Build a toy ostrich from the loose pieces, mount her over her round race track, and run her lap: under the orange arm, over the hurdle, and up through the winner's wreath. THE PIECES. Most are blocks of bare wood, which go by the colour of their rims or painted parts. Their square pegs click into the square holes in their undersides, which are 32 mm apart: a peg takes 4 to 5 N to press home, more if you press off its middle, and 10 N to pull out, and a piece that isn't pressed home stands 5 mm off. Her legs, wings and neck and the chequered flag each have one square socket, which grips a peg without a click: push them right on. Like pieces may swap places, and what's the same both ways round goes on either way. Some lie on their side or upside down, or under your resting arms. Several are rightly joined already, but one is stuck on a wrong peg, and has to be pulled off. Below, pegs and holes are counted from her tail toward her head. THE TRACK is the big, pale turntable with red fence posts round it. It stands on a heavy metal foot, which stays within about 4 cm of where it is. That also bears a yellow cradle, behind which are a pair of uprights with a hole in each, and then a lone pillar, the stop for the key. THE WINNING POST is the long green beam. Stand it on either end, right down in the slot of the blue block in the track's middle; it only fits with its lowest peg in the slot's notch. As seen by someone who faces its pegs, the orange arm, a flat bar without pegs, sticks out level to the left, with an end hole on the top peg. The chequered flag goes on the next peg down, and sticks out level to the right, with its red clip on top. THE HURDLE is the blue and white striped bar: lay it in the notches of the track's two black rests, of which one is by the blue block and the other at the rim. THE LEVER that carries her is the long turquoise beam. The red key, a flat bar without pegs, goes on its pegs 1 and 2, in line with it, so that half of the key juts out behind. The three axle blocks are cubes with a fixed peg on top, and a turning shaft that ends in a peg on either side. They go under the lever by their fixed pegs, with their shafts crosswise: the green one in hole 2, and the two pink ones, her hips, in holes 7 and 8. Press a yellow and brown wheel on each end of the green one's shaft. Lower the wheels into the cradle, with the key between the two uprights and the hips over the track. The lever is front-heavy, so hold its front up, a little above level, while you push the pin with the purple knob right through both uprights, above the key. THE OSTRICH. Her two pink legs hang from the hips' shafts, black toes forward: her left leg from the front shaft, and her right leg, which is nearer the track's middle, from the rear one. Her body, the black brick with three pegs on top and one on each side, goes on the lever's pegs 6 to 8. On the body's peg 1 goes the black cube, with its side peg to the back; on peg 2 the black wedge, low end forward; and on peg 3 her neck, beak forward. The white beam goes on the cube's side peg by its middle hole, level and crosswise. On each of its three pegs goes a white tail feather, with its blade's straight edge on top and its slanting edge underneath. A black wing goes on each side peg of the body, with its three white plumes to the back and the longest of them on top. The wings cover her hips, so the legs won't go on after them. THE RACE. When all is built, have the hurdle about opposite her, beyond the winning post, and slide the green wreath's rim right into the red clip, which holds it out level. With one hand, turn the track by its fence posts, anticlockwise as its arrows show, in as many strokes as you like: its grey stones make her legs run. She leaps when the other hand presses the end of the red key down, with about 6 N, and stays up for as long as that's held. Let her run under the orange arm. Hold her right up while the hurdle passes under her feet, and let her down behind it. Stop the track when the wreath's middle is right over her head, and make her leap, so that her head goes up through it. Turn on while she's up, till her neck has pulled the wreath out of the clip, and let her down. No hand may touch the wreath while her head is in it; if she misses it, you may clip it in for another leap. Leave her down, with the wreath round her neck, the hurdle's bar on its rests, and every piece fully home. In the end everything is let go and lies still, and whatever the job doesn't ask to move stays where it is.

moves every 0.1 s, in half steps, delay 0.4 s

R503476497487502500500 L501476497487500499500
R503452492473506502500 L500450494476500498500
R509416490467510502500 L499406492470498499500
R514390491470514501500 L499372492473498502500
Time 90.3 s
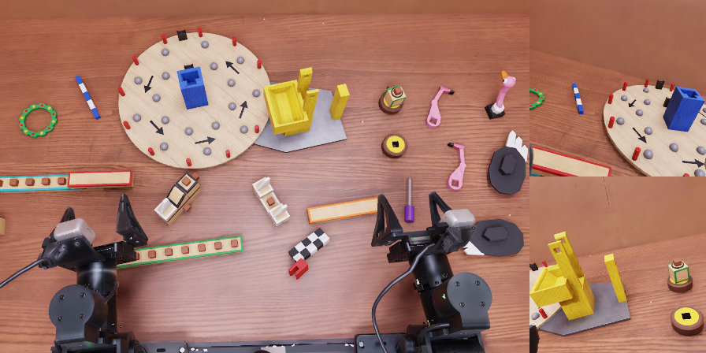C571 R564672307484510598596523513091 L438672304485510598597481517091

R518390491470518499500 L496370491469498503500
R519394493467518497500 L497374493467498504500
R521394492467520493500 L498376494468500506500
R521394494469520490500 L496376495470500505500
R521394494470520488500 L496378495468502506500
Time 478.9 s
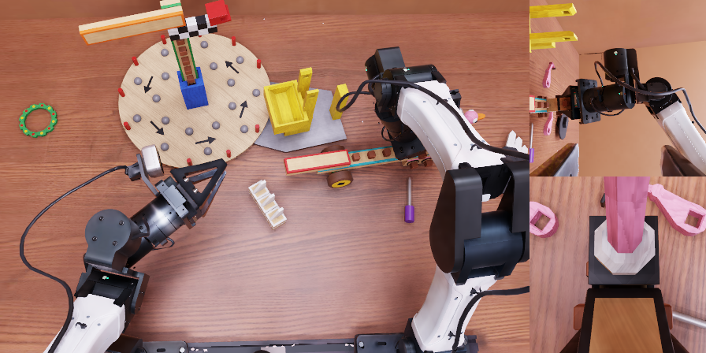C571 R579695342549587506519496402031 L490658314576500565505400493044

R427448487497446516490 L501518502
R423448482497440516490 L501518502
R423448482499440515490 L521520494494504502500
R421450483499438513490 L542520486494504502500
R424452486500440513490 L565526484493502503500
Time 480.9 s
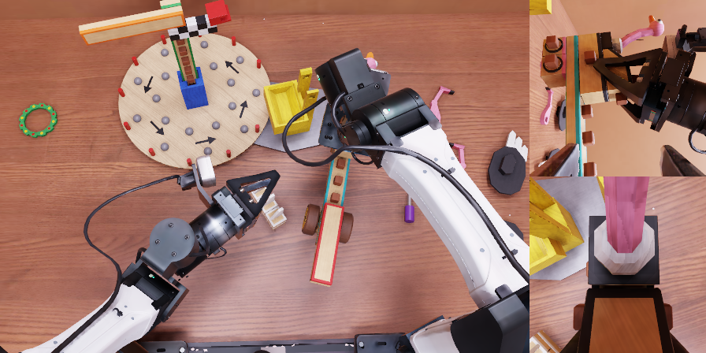C571 R539669334505591542599501485031 L510662311577503564507400496044

R413416484523436515490 L510494509
R412416482525436514490 L510494509
R416416480525438514490 L510494509
R432422483520450514490 L508494510
R439424485520456514490 L505494507
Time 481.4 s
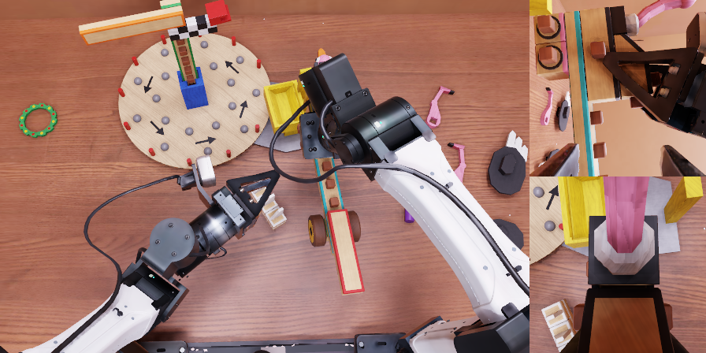C571 R527663332490588545598501520031 L510662311577503564507400496044

R441424486521458516490 L503498503
R441422484521460516490
R447424484517464517490
R452434486515470516490
R458444490512474515490
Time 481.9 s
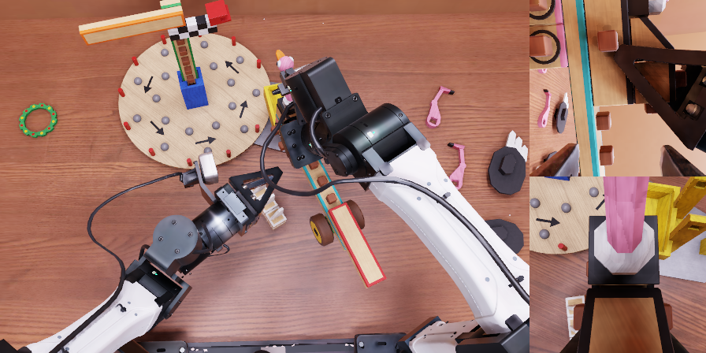C571 R518660330478586547589498545031 L511661312576502565507400496044

R460452490509476514490
R460458491509478514490
R459462492507478512490
R460468491507478512490
R462468491504482511490
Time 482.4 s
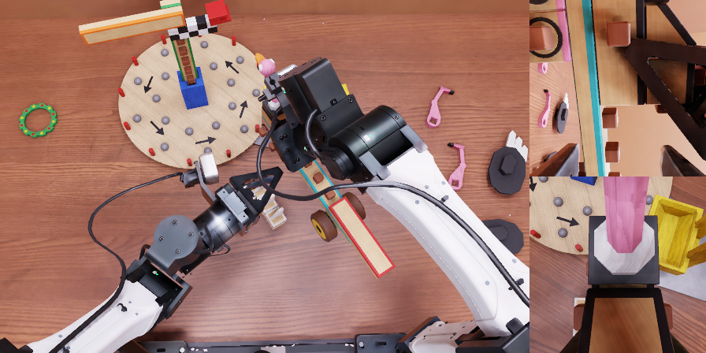C571 R514658329473584546583496556031 L511661312576502565507400496044

R465468492504484511490
R467470493503486514490
R469470492503488514490
R469470492503488514490
R472470493502488512490
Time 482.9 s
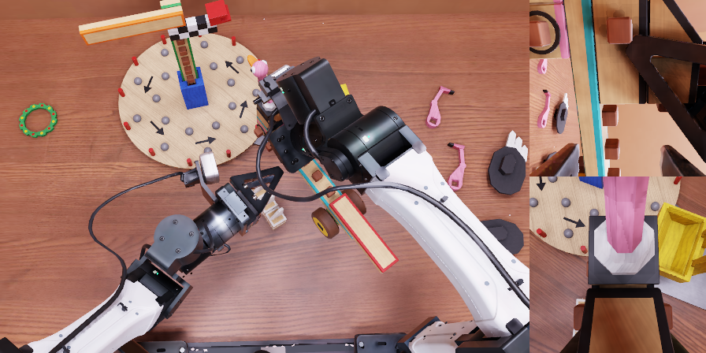C571 R513658329471584546580494559031 L511661312576502565507400495044

R472470493502488512490
R470470494502488512490
R470470494502490512490
R470470494503490514490
R470470494502490512490
R472470493502490512490
R472470493502490512490
R500500500500500500490
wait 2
R492496497
R490496495
R490496495
R483488494499494509490
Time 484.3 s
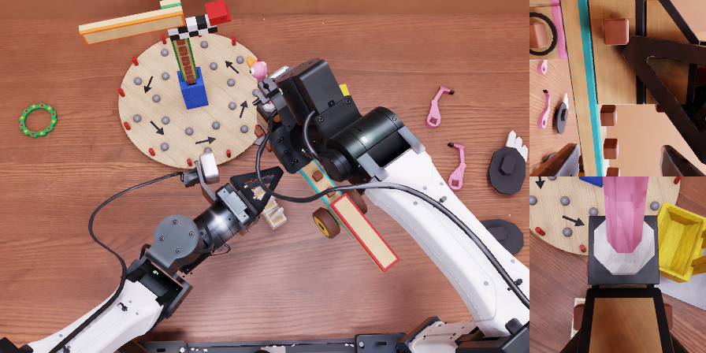C571 R513658329472584547580493559031 L511661312576502565507400495044

R478480491500492511490
R473476491500490513490 L499502498
R475474490500490513490
R471470492501488515490
R469466490503488514490
R467462491504488516490
R466458489504488518490
R465454492504486518490
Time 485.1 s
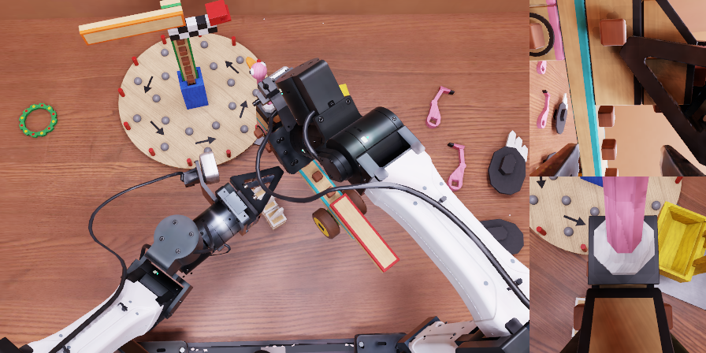C571 R513658329471584546580495560031 L511661312576502565507400495044

R467454493506488517490
R470454494508490514490
R473458495507490512490
R475458497507490512490
R476458498507492512490
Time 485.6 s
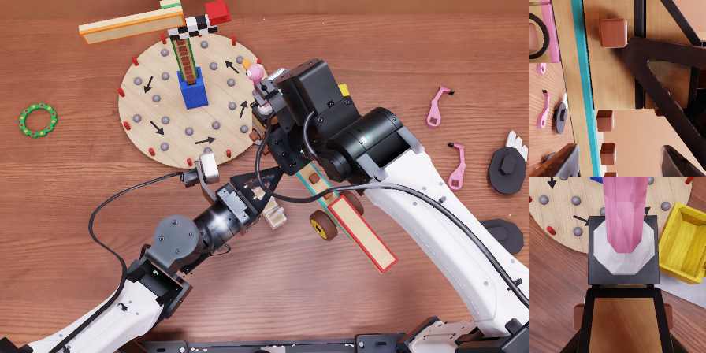C571 R511658328468584544578497562031 L511661312576502565507400495044

R475458497507492512490
R475458497507492512490
R477458496507492512490
R478458498507492512490
R478458498507492512490
R478458498507492512490
R478458498507492512490
R478458498507492512490
R482466496506492511490
R485478495503494507490
R492484497502496506490
R495486498
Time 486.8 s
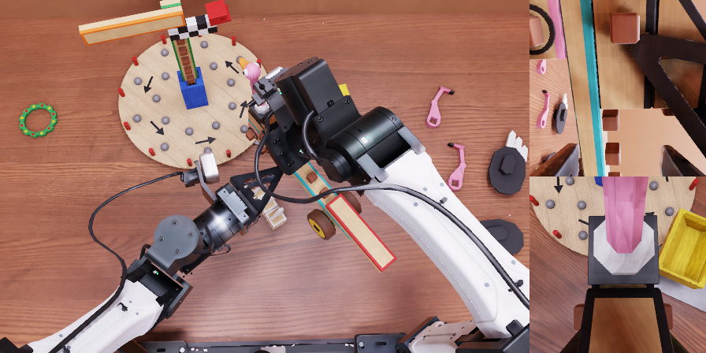C571 R509655328465582545577499564031 L511661312576502565507400495044

R497488497
R499488498
R499488498
R499488498
R499488498
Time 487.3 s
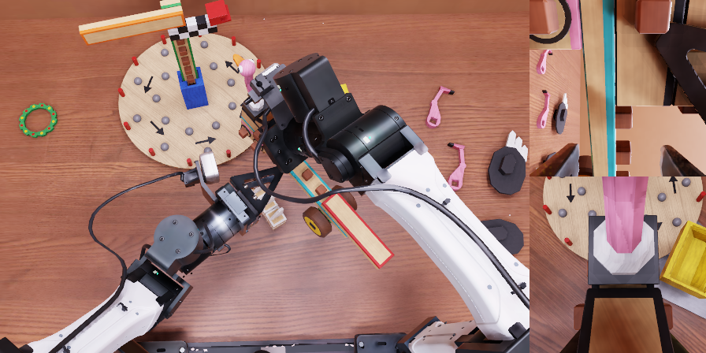C571 R508654328462581544576500565031 L511661312576502565507400495044

R499488498
R499488498
R499490498
R499490498
R500492500
R500496500
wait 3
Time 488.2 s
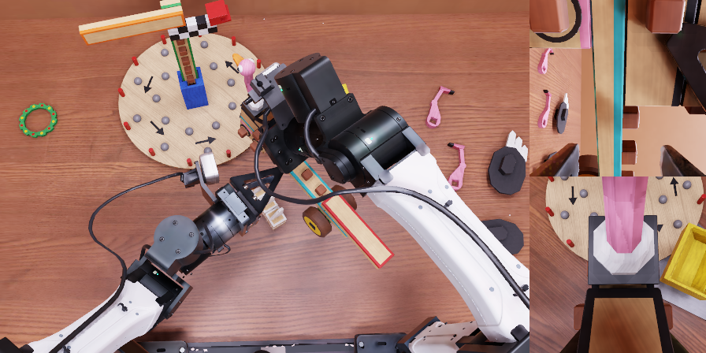C571 R508653328461581544576500565031 L511661312576502565507400495044

R500496500
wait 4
L512498510
L522500518
L526500522
L524486523
L523472526
L522470524505500496500
L522474524
L522474524
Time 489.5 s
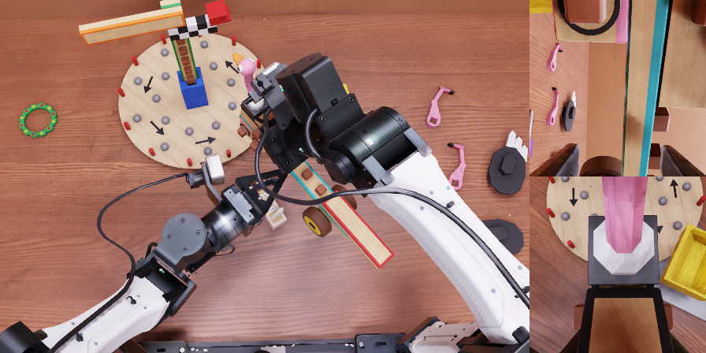C571 R508653328461580545576500565031 L514665313577505564509400498044

L522478524
L519478521
L515478518
L512478515
R497500497 L512476515
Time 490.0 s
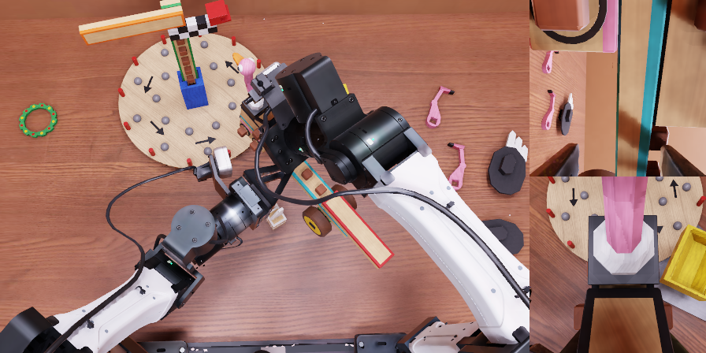C571 R508653328461580545575499566031 L517664316577505564509400497044

R497500497 L512478515
R497500497 L512476515
R497500497 L512476515
R497500497 L512476515
R497500497 L512476515
R497500497 L512476515
R494502496 L509478512
R491506493 L505482509
R489510489494498502490 L504486505
